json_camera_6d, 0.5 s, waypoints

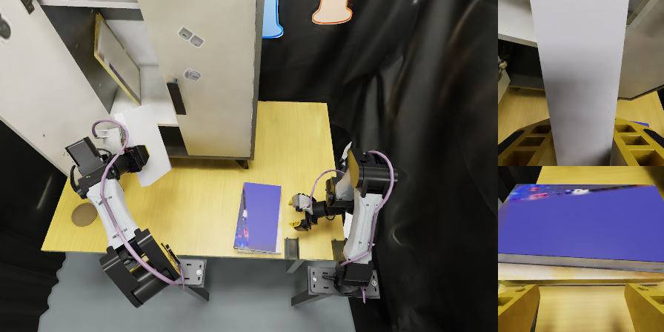R 160 178 1114, -85 22 49, 5 -88 48, 73. L -324 -45 877, 23 -44 87, 94 -14 -32, 29. Camera 1160, 2 -47 -88
{"right": {"position": [0.160, 0.178, 1.114], "rotation": [-0.532, -0.429, -0.730, 0.046, -0.876, 0.481], "gripper": 0.073}, "left": {"position": [-0.324, -0.045, 0.877], "rotation": [-0.260, -0.889, -0.378, 0.938, -0.138, -0.319], "gripper": 0.029}}

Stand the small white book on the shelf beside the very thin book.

{"right": {"position": [0.160, 0.178, 1.114], "rotation": [-0.532, -0.428, -0.731, 0.043, -0.875, 0.481], "gripper": 0.073}, "left": {"position": [-0.334, -0.095, 0.833], "rotation": [-0.161, -0.812, -0.560, 0.976, -0.045, -0.214], "gripper": 0.000}}
